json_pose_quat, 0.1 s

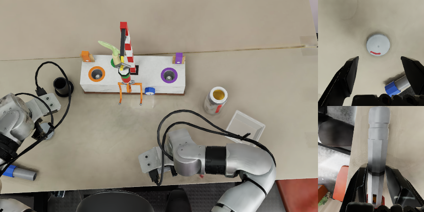R 186 -91 33, -15 4 -99, 95 28 -13, 25. L 277 280 60, -1 0 -100, -82 -58 1, 66. Camera 79 -54 924, 29 0 -96, 1 -100 0
{"right": {"position": [0.186, -0.091, 0.033], "rotation": [0.075, -0.597, -0.798, 0.028], "gripper": 0.025}, "left": {"position": [0.277, 0.280, 0.060], "rotation": [0.003, 0.888, -0.461, -0.003], "gripper": 0.066}}

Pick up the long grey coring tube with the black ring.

{"right": {"position": [0.184, -0.089, 0.064], "rotation": [0.081, -0.599, -0.796, 0.030], "gripper": 0.000}, "left": {"position": [0.276, 0.280, 0.060], "rotation": [0.002, 0.888, -0.460, -0.004], "gripper": 0.067}}
